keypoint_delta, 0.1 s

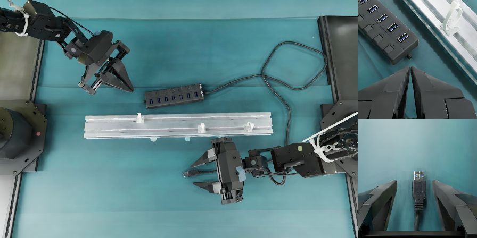R 42 646 34, -83 55 -11, -14 -1 99, 36. L -141 624 261, 66 59 -46, -56 -3 -83, 0. Camera 678, -1 96 27, 100 1 0

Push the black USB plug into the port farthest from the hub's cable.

R500502503499501506501502498 L500496501503499502503498502
